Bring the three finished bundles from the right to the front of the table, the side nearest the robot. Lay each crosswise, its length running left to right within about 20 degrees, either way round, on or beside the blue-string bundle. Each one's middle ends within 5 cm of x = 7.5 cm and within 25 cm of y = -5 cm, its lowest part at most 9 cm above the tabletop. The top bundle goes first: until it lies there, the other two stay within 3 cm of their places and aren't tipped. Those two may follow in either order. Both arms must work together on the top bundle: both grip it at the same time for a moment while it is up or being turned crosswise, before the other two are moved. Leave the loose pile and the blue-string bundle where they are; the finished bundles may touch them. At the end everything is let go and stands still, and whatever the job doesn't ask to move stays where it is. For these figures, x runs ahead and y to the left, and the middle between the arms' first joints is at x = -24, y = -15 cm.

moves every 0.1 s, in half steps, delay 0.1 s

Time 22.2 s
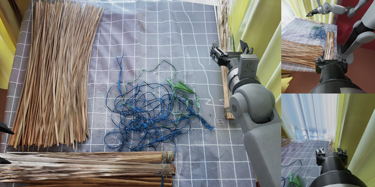C563 R571724406504543590600499496076e591695251 L425701315558581493509485401075e371616234

R504506498
R498504498
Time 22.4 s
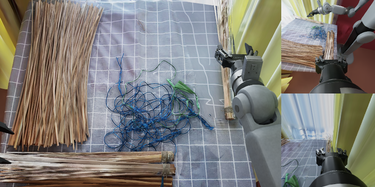C563 R572725405505543590600500495076e591695250 L425701315558581493509485401075e371616234

R498504498
R498502500
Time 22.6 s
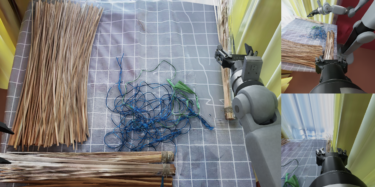C563 R572725405505543590600500495076e591696250 L425701315558581493509485401075e371616234

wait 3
R498520510492502500500
R497540520482502501500
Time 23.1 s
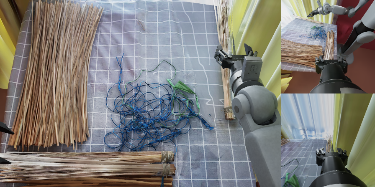C563 R572729406505547588600499494076e589695253 L425701315558581493509485401075e371616234

R495552528478500501500e505474558
R497560532478500501500e509466564
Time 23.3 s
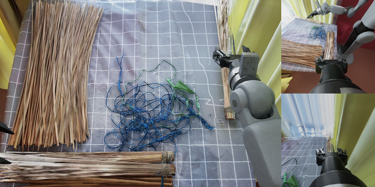C563 R570732408504552585600501495076e589693257 L425701315558581493509485401075e371616234

R507554522488500499500
R507542512
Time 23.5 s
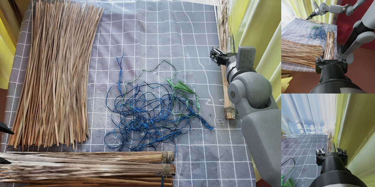C563 R571737411505556582600500494076e590691261 L425701315558581493509485401075e371616234

R500528502498500498460
R498508502498500498460e510492510
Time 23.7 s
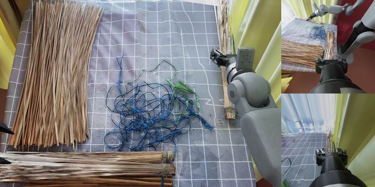C563 R571742411505557582600500494067e590690262 L425701315558581493509485401075e371616234

R498496504500500500460e512492507
R504496502500500498460
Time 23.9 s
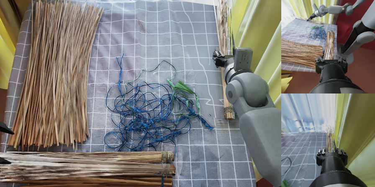C563 R571741411505557582600500495049e590690263 L425701315558581493509485401075e371616234

R504498502500500500460
R502496502500500500460
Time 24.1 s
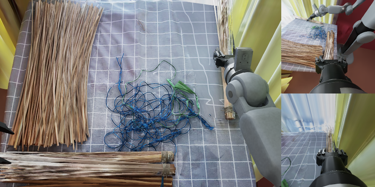C563 R571742411505558582600500494049e591690263 L425701315558581493509485401075e371616234

R502496502500500500460
R498464502
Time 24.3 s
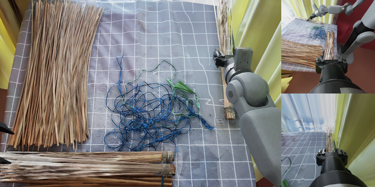C563 R571742411505558582600500494049e591690263 L425701315558581493509485401075e371616234

R494432502
R478402503506500500490
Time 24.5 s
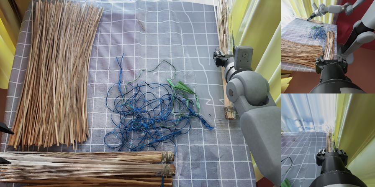C563 R570734411505558581600499494049e591690263 L425701315558581493509485401075e371616234

R464392500508500500490e522488507
R470430499506500502490e522488509
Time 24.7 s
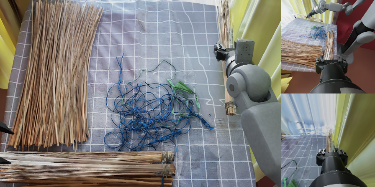C563 R567727410505557582600500493049e592689264 L425701315558581493509485401075e371616234

R490470502
R502496500
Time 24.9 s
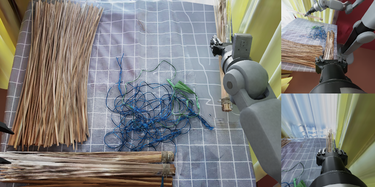C563 R565723411505556583600500494049e593688264 L425701315558581493509485401075e371616234

hold
hold
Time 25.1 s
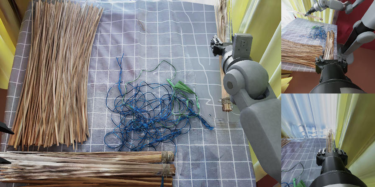C563 R565723410505556583600500494049e594688264 L425701315558581493509485401075e371616234

hold
R474494493500490500490
R447492484500482500490
R415488474502472500490
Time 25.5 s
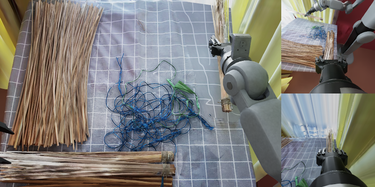C563 R558722408497556583600500503049e595688263 L425701315558581493509485401075e371616234

R390486465502464500490e548476506
R382482461500462500490e553466518
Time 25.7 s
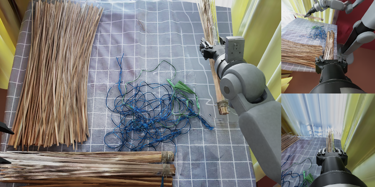C563 R546722404486556582599501516049e600685264 L425701315558581493509485401075e371616234

R384476465502460498490
R378474464504458498490
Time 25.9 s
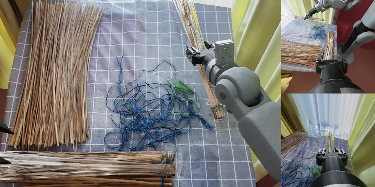C563 R533719400474555579595501531049e603683266 L425701315558581493509485401075e371616234

R380480460502458498490
R384480453502460500490e526460535
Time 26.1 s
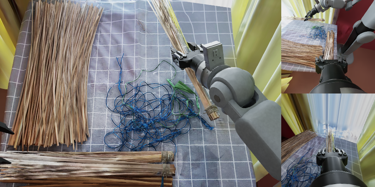C563 R523718397465555575591501542049e604681268 L425701315558581493509485401075e371616234

R390480449502460500490e526454539
R397484437502458498490
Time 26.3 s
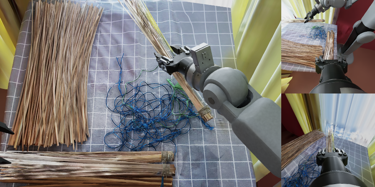C563 R509716389451555568581501558049e606676272 L425701315558581493509485401075e371616234

R399486429502458498490
R406490416502458498490
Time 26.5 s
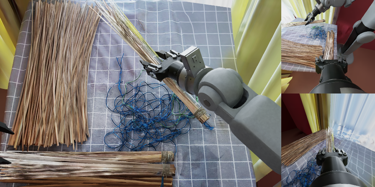C563 R498715381441555559571501570049e607674274 L425701315558581493509485401075e371616234

R414488412502460500490e519460527
R423492403502460500490e523458525
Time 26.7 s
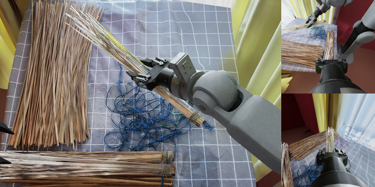C563 R489714371433554550560501580049e609670277 L425701315558581493509485401075e371616234

R431496397502460498490
R439500389502462500490
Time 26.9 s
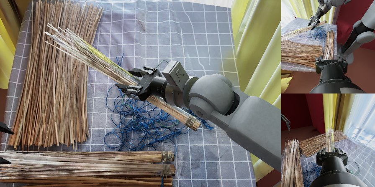C563 R484714363428555543551500586049e610668278 L425701315558581493509485401075e371616234

R445498384502462500490
R453502382500464498490e515474511
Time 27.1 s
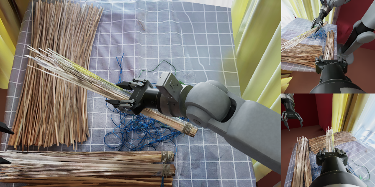C563 R477715348422555530536500593049e612666279 L425701315558581493509485401075e371616234

R454500382500464500490e511474514
R458500378502464500490
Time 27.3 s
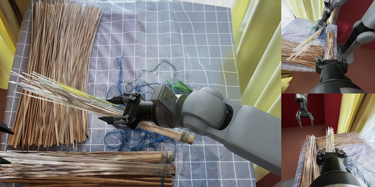C563 R472715336418554520523500597049e612664280 L425701315558581493509485401075e371616234

R458504378502464500490
R456506380500466500490
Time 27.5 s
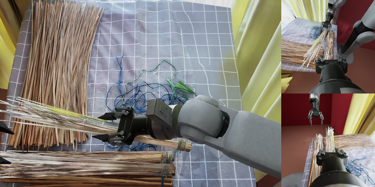C563 R469715326417554512514500599049e612664280 L425701315558581493509485401075e371616234

R457508386500466500490
R468532419500476500490
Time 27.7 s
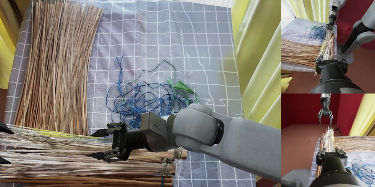C563 R465716314416554501502500600049e611664281 L425701315558581493509485401075e371616234

R482556457500488500490
R495560484
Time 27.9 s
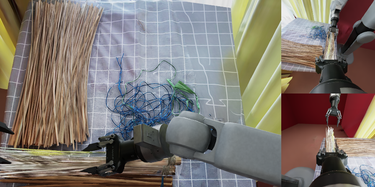C563 R463721310416554498497499600049e609665282 L425701315558581493509485401075e371616234

R500548494
R500524500
